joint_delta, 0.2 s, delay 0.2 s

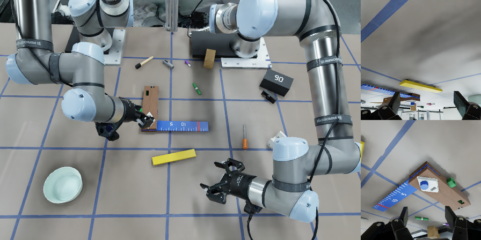R joints 94 -68 100 -97 -64 43, 460 -92 110, -43 43 -80, -70 -71 -1, 65. L joints -86 -143 -60 -104 54 -37, 670 130 65, -44 -62 -64, 81 -58 0, 87. Camera 891 -2 803, -51 5 -86, 1 100 5

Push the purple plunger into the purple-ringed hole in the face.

R500490490520500500522 L500500500500500500501
